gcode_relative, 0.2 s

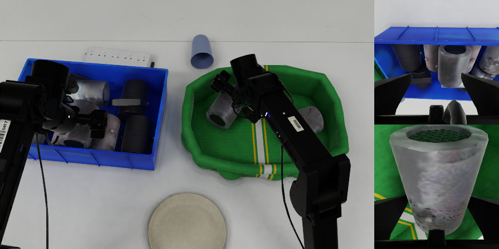R 529 -123 40, 48 15 -87, 49 77 41, 88. L 351 249 185, 35 -8 -94, 10 99 -4, 87. Camera -33 -5 862, 50 1 -86, 1 -100 -1

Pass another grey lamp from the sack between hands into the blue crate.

T1 G91 G1 X0.5 Y0.7 Z0.1 A0.4 B0.1 C-0.3 S46.0
T2 G91 G1 X-6.2 Y-25.4 Z9.8 A-5.0 B0.0 C0.9 S87.8
